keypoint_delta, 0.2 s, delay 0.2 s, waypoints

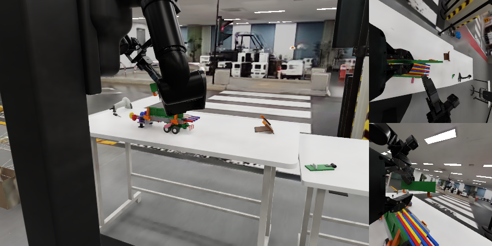R -72 171 1298, -7 3 100, 27 96 -2, 59. L -121 169 1386, 66 74 -15, -26 3 -97, 9. Camera 412, 0 27 96, 100 0 0

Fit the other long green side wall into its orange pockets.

R499500495499496500502505500 L546554528447530495450532474
